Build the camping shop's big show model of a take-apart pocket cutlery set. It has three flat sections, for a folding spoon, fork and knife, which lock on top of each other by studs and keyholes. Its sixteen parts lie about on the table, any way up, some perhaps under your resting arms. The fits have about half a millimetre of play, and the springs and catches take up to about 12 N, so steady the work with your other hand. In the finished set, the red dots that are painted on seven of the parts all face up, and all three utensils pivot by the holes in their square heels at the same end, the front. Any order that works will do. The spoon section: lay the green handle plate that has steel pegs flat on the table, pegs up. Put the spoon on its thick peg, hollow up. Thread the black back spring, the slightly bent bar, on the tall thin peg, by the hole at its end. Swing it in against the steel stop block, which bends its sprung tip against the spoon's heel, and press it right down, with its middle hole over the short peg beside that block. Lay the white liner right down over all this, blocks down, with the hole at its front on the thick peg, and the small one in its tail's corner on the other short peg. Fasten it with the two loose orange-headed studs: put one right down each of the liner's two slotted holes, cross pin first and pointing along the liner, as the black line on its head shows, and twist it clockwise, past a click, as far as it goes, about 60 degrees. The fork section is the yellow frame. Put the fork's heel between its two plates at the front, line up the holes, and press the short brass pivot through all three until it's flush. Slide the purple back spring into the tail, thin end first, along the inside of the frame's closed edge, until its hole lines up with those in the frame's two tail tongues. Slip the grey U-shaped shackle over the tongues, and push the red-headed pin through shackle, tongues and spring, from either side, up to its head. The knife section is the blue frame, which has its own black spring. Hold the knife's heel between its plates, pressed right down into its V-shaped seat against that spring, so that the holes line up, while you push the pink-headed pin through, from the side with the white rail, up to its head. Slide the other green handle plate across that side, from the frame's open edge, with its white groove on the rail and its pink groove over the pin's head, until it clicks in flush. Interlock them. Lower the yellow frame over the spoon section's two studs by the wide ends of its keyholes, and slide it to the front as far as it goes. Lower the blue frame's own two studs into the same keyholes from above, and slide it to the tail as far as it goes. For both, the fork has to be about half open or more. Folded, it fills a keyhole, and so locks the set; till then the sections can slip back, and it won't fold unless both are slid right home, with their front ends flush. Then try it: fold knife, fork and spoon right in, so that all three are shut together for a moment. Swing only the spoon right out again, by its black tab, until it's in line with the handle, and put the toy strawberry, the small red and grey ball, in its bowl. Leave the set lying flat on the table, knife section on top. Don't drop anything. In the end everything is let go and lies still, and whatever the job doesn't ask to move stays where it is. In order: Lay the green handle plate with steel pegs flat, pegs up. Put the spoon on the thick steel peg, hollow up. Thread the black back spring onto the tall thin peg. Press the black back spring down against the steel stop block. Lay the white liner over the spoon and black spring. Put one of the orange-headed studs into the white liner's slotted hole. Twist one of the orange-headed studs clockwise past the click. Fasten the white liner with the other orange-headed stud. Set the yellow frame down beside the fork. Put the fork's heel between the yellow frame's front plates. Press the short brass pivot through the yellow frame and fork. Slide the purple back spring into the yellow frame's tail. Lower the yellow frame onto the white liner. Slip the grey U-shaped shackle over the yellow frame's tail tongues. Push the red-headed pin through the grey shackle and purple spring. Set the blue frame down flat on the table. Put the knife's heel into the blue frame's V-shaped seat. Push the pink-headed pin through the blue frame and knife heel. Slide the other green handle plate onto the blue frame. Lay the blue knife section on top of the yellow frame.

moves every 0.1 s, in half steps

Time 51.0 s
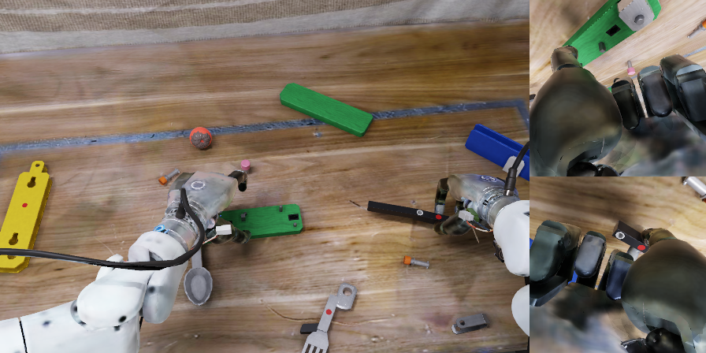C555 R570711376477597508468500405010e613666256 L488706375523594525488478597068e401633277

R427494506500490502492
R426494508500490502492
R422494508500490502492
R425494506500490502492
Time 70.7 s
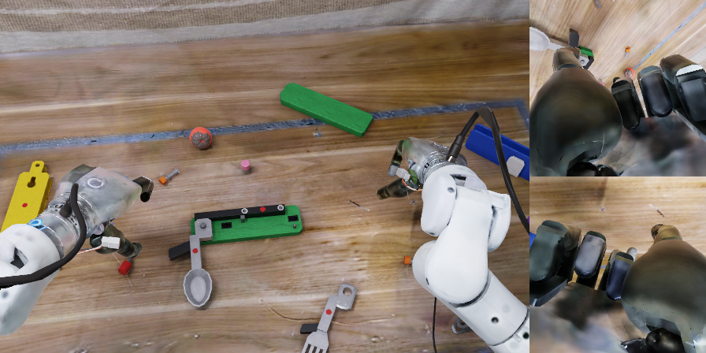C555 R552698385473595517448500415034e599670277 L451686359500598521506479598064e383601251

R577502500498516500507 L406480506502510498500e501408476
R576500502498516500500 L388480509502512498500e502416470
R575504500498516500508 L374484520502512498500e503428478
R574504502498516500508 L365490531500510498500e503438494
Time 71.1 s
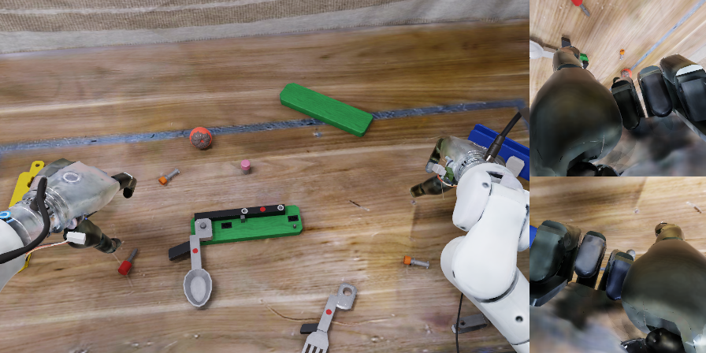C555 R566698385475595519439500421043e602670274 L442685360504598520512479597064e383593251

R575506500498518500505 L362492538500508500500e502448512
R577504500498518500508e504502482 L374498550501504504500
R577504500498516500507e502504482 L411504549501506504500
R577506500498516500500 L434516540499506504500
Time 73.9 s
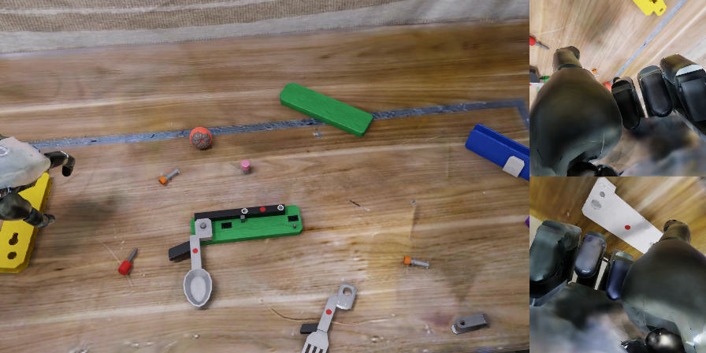C555 R657704388494596526403500477061e607665279 L419686371503598521518479596064e385584260

R518504498
R514506500500504500500
R514508500e490504511
R512508500500504502500
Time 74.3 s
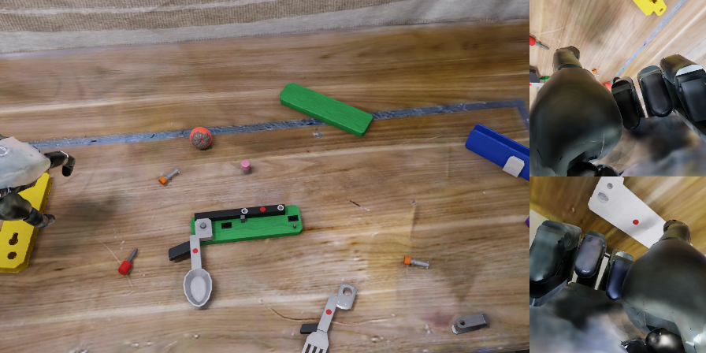C555 R661705388496596526402501480061e607665280 L419686371503598521518479596064e385584260

R510508499
R506504499
R500504498
R498506500
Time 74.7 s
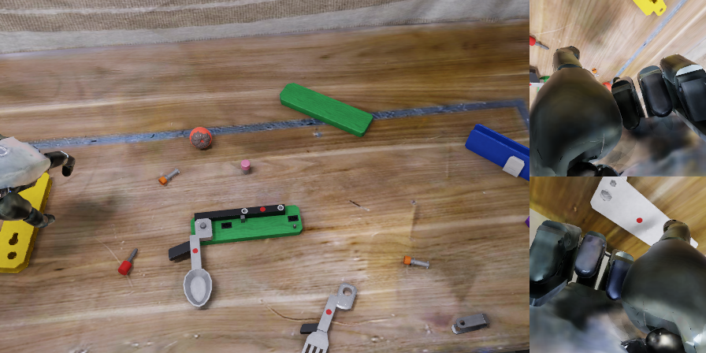C555 R662705388496596526402501481061e606665281 L419686371503598521518479596064e385584260

R498506500
R498506500
R498504500
R496504499
R496504499
R498504500
R498504500
R496504499
R496502499
R496502499
R498502500
hold
R497522506
R494542511498502500500
R490556513
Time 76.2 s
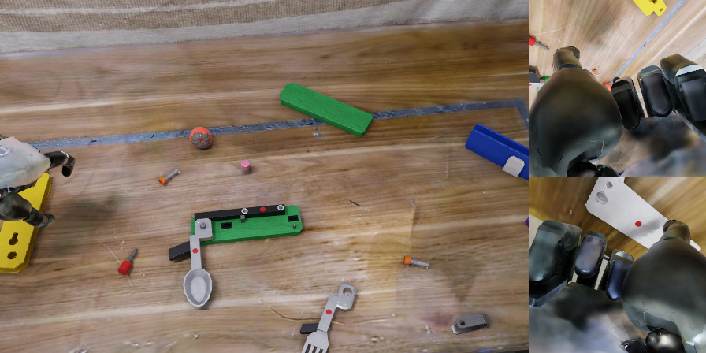C555 R662709390496596526402501482062e604665283 L419686371503598521518479596064e385584260

R490552515
R493534509
R493524505
R495520505
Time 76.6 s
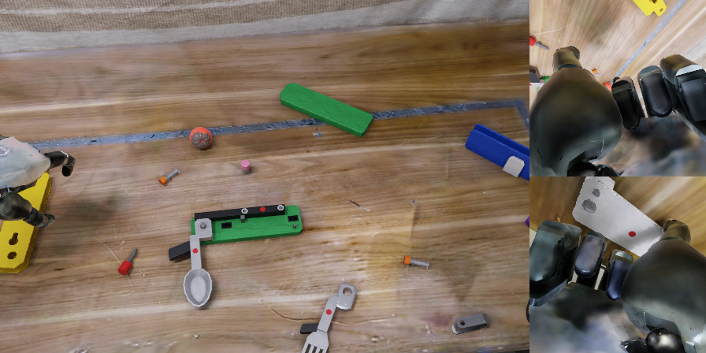C555 R662715392496597526402501482062e602666285 L419686371503598521518479596064e385584260

R494518503500500502460
R494510501500500502460
R496504499500500502460
R496504499500500502460
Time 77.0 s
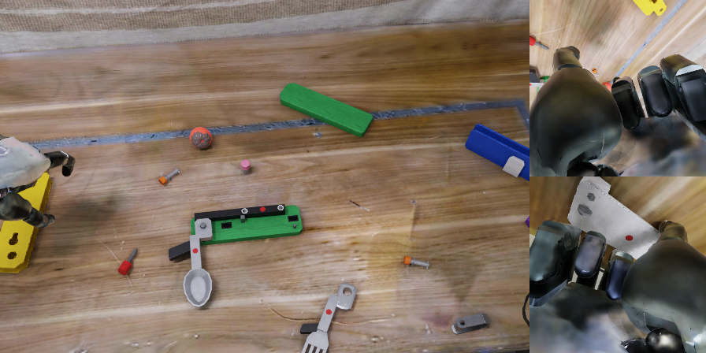C555 R662716392496597526402501482052e601666285 L419686371503598521518479596064e385584260

R496504499498500502460
R496478499
R496450499
R499454504
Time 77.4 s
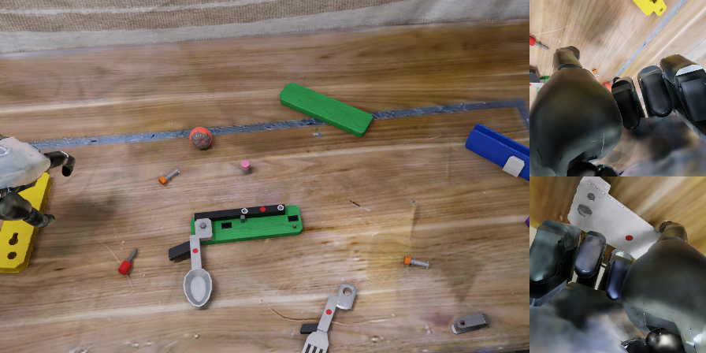C555 R662711392495597525402500482052e603665286 L419686371503598521518479596064e385584260

R497482506
R494504501
R496504499
R496504499
R496504499
R496504499
hold
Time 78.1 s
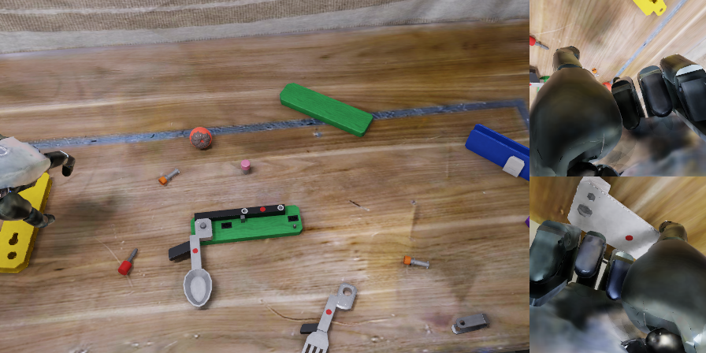C555 R661710392495597525402500482052e603664286 L419686371503598521518479596064e385584261

hold
hold
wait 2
R474484499500492500490 L492494527499504510500
R450468495502486500490 L483488554496508518500
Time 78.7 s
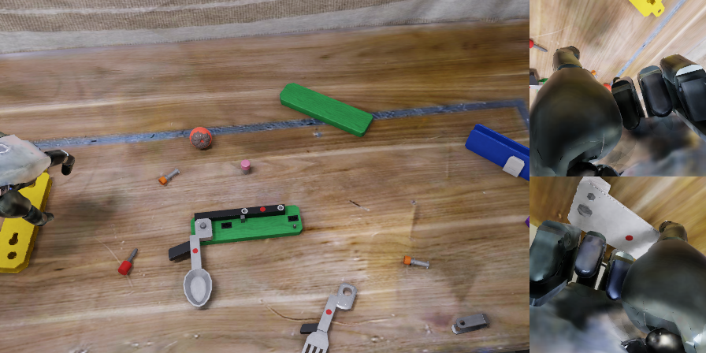C555 R657709391493597524402499479052e604665284 L417686373500598519520481596064e386583264

R440454496502484498490 L480480572495512524500
R442452496503484496490 L482482572497512526500
R438452498501482496490 L485484571497510526500
R438456496500484498490 L485484569495510524500
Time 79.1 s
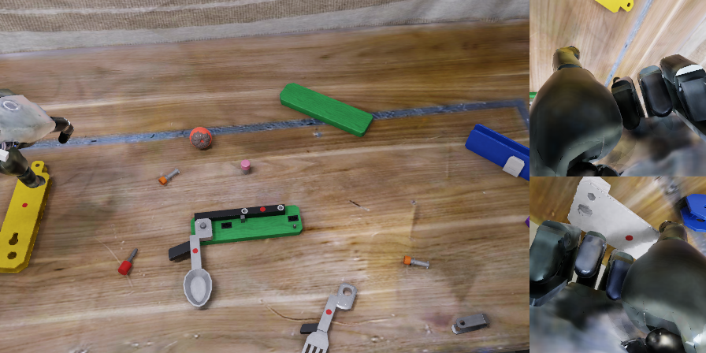C555 R647702390492597524405499469052e606665279 L414683385487598518528487595064e391578276

R438456498502484498490 L491484571497510524500e538496566
R436458498502482498490 L496484576497510526500e542500566
R436458496500482498490 L502484575497510524500
R436460498500482498490 L512484576497510522500
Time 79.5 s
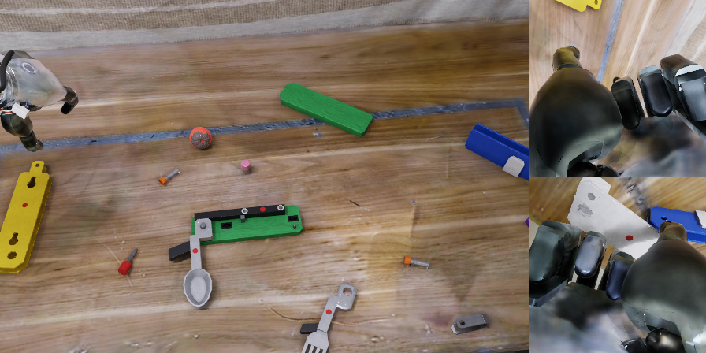C555 R632693389489597523409499458052e609664276 L413679401471594516536495593064e400578291

R434464497502482498490 L517486573497510522500
R432468495502482498490e523484493 L521488569497510522500
R432468495500482498490e525480495 L532492567499508522500
R430470495500482498490 L542494566499508522500
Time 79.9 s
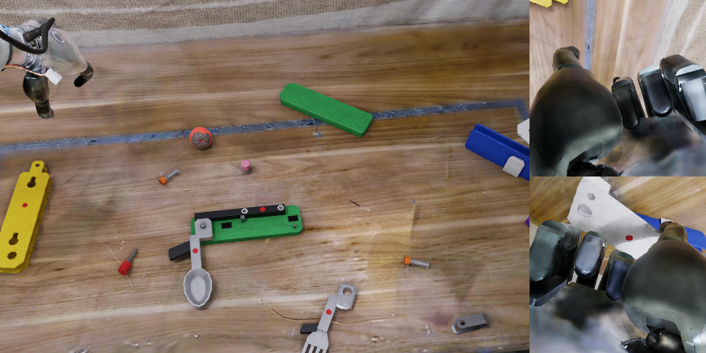C555 R619688388486597521415500447052e613662275 L417677414458589517542503591064e413579302

R428474497502482500490 L550496561499508520500
R430474497502482498490 L555498556500508516500
R430478495500480498490e522478505 L562504549498506514500
R428480495500480498490 L565506545498504514500
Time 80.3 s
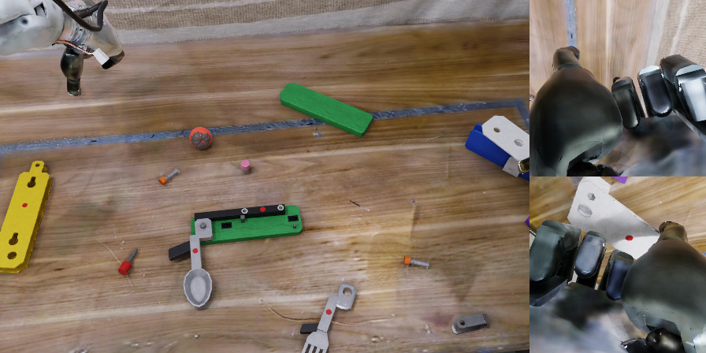C555 R605684387484597520423500437052e615660276 L427676425449584518545508589064e427585311

R428484495502482498490 L570508537498504512500
R424488496502480498490 L573510530497504510500
R422492494500480500490 L573512528497502510500
R426490494500480500490e508484517 L574518518497500508500
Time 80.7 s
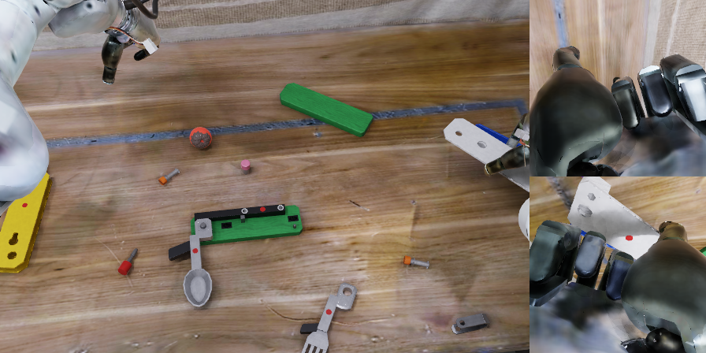C555 R590682385481597517431500427052e617657277 L440677431444581518546513588064e443595316

R426490496502480498490 L576526506
R424492496502480498490 L573528498496500503500
R424492496502480498490 L570528491494500503500
R424492496500480500490 L571530483492498501500
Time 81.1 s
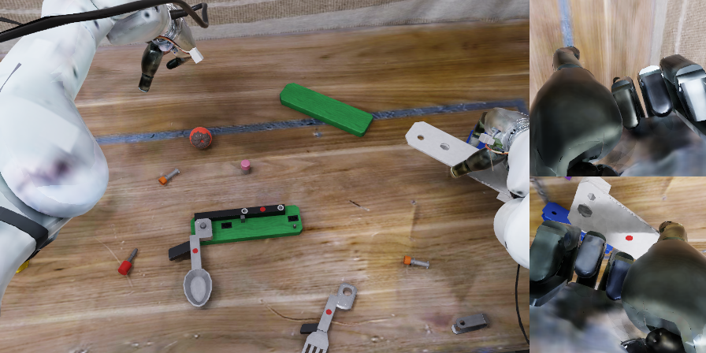C555 R575681384479597515442500419052e616656280 L453682430442580515545516588064e453600317

R424492494500480500490e497490526 L570532477492498501500
R426492494502482500490 L564534472492498501500
R424494494502482498490 L559536467492498501500
R422494496500480498490 L557538463492498499500
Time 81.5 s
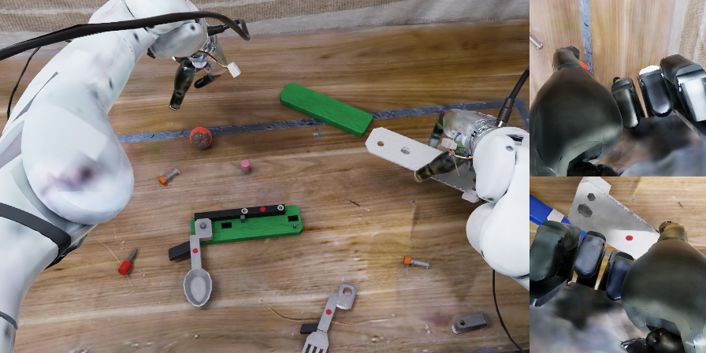C555 R560681383477597512452500412052e614656285 L465689424441581509543521588064e457601317

R424496496500480498490 L552538456492498499500
R426500496502480500490 L545534451492498501500
R424504494502480500490 L538532455492496501500
R426508492500482500490 L544536453492496499500
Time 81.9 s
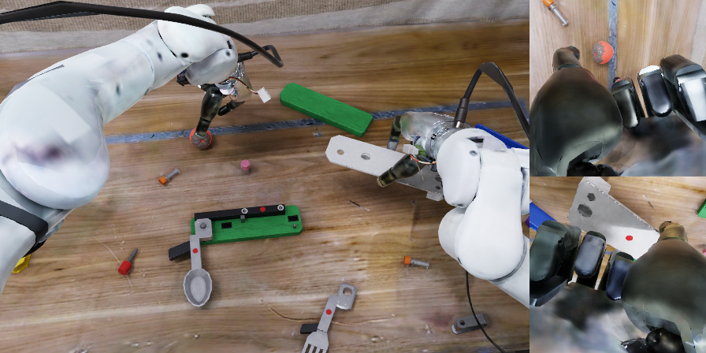C555 R545682381476597509465500406052e610657289 L475697416442581503541526588064e453597317

R428510495502482500490 L544536455492496499500e496510499
R430514497502482498490 L544536453490498499500e500516500
R430518495500482498490e483498524 L532524468492498497500
R428520497500482500490e484496526 L512512485
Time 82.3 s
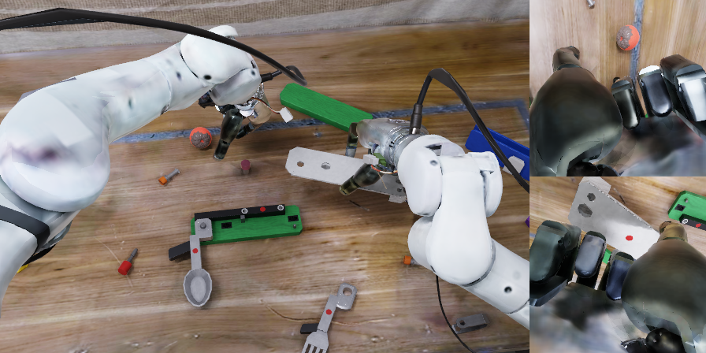C555 R531685380475596507477501403052e605659292 L482702409442582499540529587064e454599317

R432520497500482498490
R432524495500482498490
R432526495500482500490
R434530495500482500490
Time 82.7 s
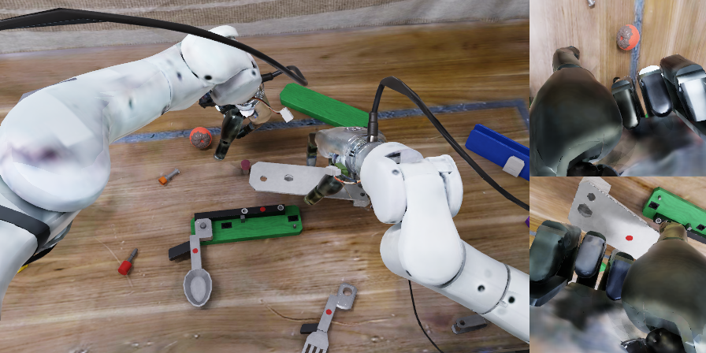C555 R517690379474597503489500401052e600661295 L482702409442582499540529587064e454599317

R436530498502484498490e480502515
R436532498502484498490e481498520
R436534496500484498490
R438536494500484500490
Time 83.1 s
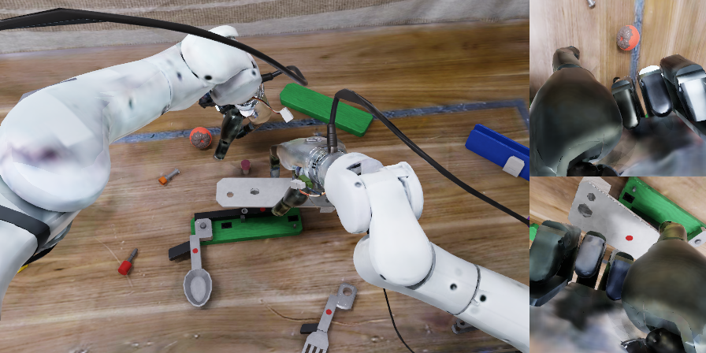C555 R504696377474597501501501400052e595662298 L482702409442582499540530587064e454599317

R444532497500486500490
R456528498500488498490
R464522499500490498490
R477512503500494500490
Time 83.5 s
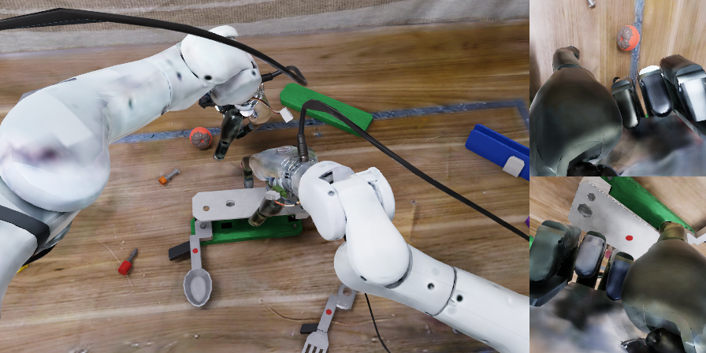C555 R495701376474597498509501400052e591664298 L482702409442582499540530587064e454599317

R490516503
R496518503
R496522499
R496520499500498500490
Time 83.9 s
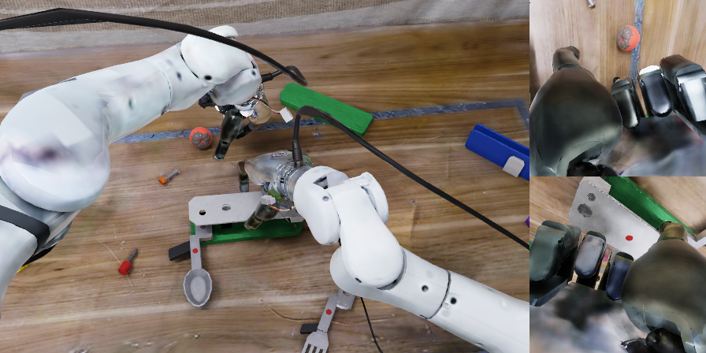C555 R493705377474597498509501400052e590665298 L482702409442582499540530587064e454599317

R498516502
R500516502
R498514502
R498514500
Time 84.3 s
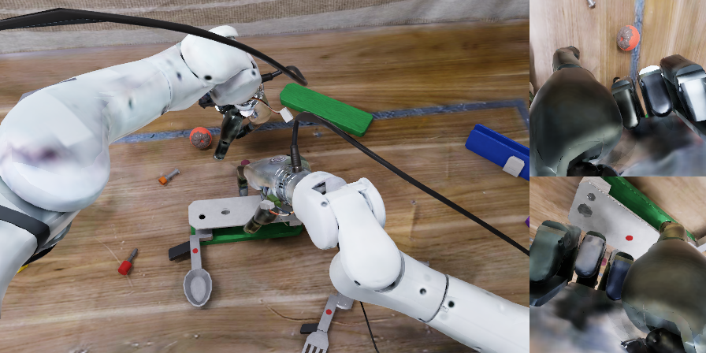C555 R493708377474597498510501400052e589666297 L482702409442582499540530587064e454599317

R498508500
hold
hold
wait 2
R500500502502498500490
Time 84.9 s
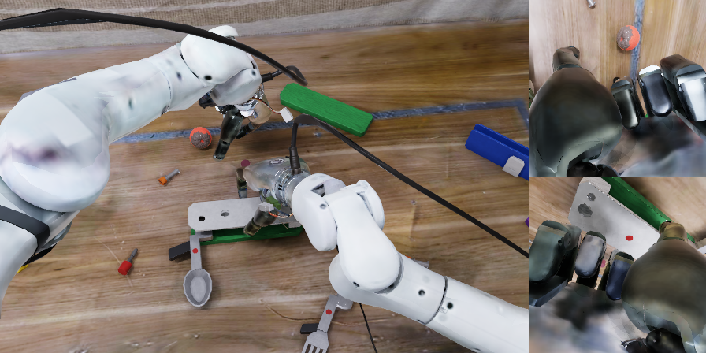C555 R493708376474597498510501400052e589666296 L482702409442582499540530587064e454599317

hold
hold
R506502503500500498490
R506504503
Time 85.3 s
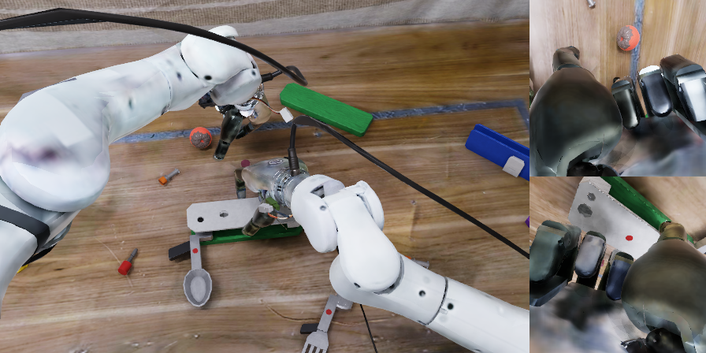C555 R492709376474597498511501401052e589666296 L482702409442582499540530587064e454599317

R504504501
R502506500
R502506500
R502508500
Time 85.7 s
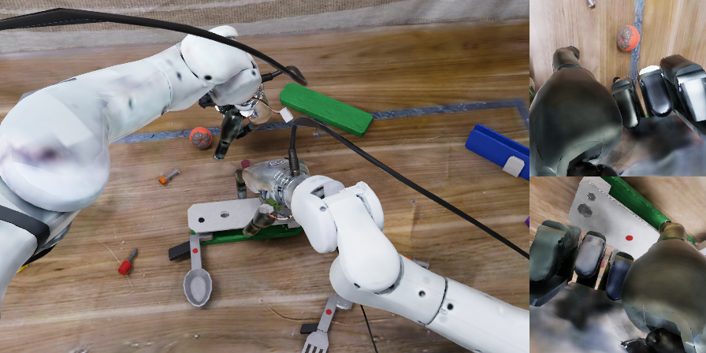C555 R493709377474597499511502401052e590666296 L482702409442582499540530587064e454599317

R502506498
R502506498
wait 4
R502504500
R500504500
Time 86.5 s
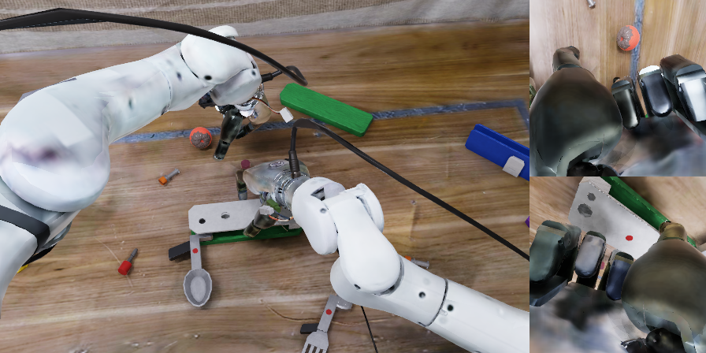C555 R493710377474597499511502401052e590666296 L482702409442582499540530587064e454599317

R500504500
R500504500
R500506500
R500506500
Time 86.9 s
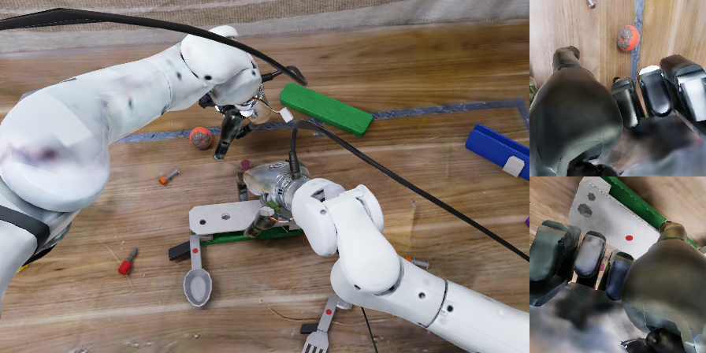C555 R493711377475597499511502401052e590666295 L482702409442582499540530587064e454599317

R500506500
R498504498
R500506498
R500504498
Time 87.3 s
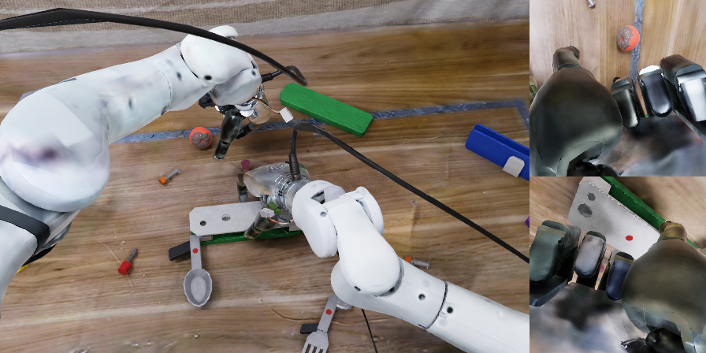C555 R493712377474597499511502401052e590667295 L482702409442582499540530587064e454599317

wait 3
R500504500
R500508502
R498510502
R498508502
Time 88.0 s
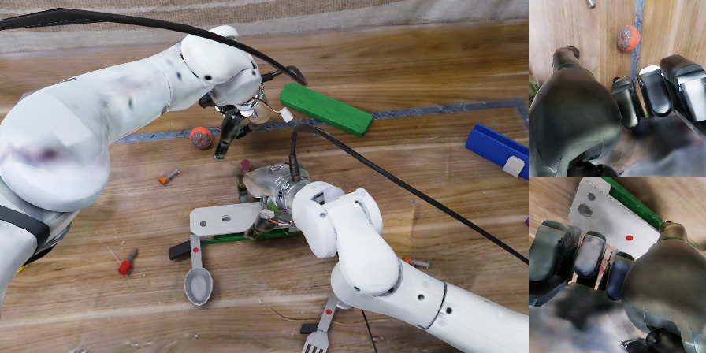C555 R493713377474597499511502401052e590667295 L482702409442582499540530587064e454599317

R498502500
R500498498
R500498498498498500516
R498498498498498500516
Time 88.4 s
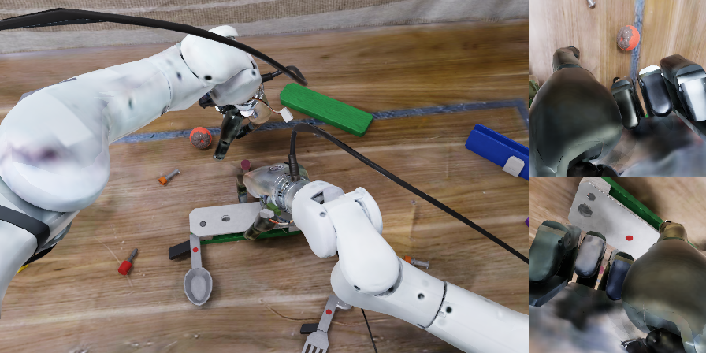C555 R493713377475597498512501401056e590667295 L482702409442582499540530587064e454599317

R500498498500500500515
hold
hold
hold
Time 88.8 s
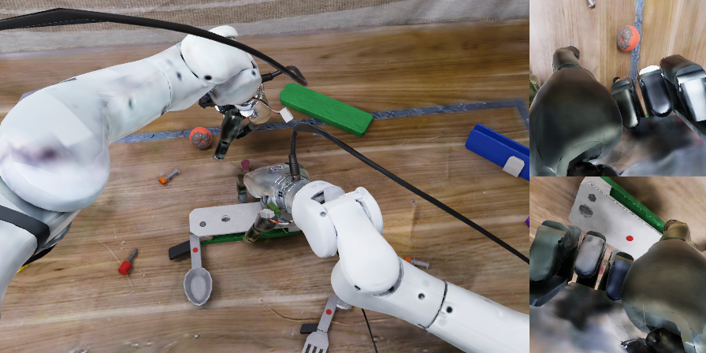C555 R493713377475597498511501401062e590666295 L482702409442582499540530587064e454599317

hold
R508466501
R516432502
R513440510
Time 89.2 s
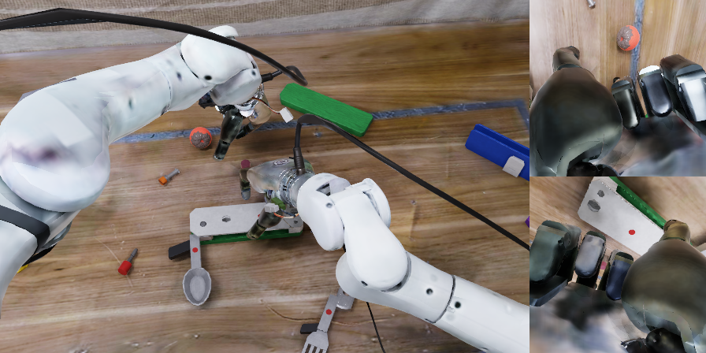C555 R495707376475597498512501401062e592665296 L482702409442582499540530587064e453599317

R503470510
hold
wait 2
R530490504500498498500 L494500499504490497494
R557480510503496496500 L488502498507482493494
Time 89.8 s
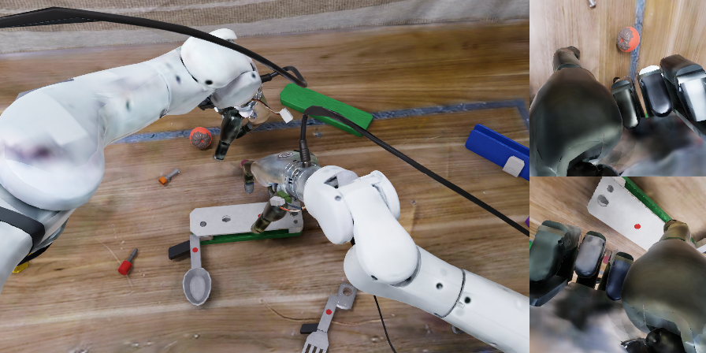C555 R499704377476597498513501401062e594663297 L481703409443582498536527589062e452599317

R572468518506496497500 L486502496507478491500
R541474511 L492498499505486495500
R541476509 L494498499505486495494
R553476509502496498500 L490498499507480493494
